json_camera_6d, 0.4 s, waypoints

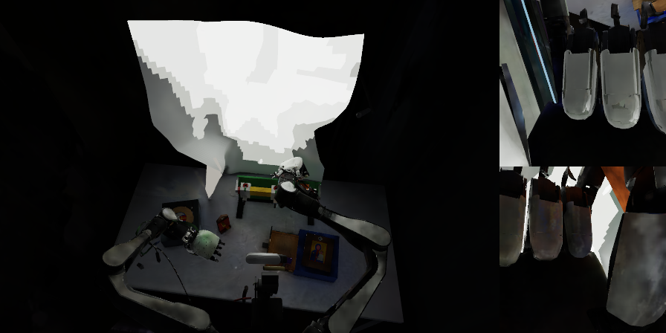R 177 77 1179, -12 53 84, -13 83 -55, 18, tips 44 94 68, 47 50 74, 26 76 7, 41 75 -7, 54 72 -21. L -177 347 1206, -18 88 44, 95 27 -14, 32, tips 46 -99 67, 45 -41 71, 25 -71 7, 30 -78 -17, 50 -69 -22. Camera 1288, -2 -56 -83
{"right": {"position": [0.177, 0.077, 1.179], "rotation": [0.984, 0.174, 0.029, -0.130, 0.828, -0.546], "gripper": 0.018, "thumb": [0.044, 0.094, 0.068], "index": [0.047, 0.050, 0.074], "middle": [0.026, 0.076, 0.007], "ring": [0.041, 0.075, -0.007], "little": [0.054, 0.072, -0.021]}, "left": {"position": [-0.177, 0.347, 1.206], "rotation": [0.242, -0.393, 0.887, 0.953, 0.266, -0.142], "gripper": 0.032, "thumb": [0.046, -0.099, 0.067], "index": [0.045, -0.041, 0.071], "middle": [0.025, -0.071, 0.007], "ring": [0.030, -0.078, -0.017], "little": [0.050, -0.069, -0.022]}}

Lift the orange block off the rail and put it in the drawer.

{"right": {"position": [0.151, 0.237, 1.215], "rotation": [0.980, 0.199, 0.006, -0.163, 0.817, -0.554], "gripper": 0.000, "thumb": [0.044, 0.095, 0.068], "index": [0.047, 0.049, 0.074], "middle": [0.026, 0.076, 0.007], "ring": [0.041, 0.075, -0.008], "little": [0.054, 0.072, -0.021]}, "left": {"position": [-0.177, 0.347, 1.206], "rotation": [0.240, -0.394, 0.887, 0.954, 0.266, -0.140], "gripper": 0.036, "thumb": [0.046, -0.098, 0.067], "index": [0.045, -0.042, 0.071], "middle": [0.025, -0.071, 0.007], "ring": [0.030, -0.078, -0.018], "little": [0.050, -0.069, -0.022]}}
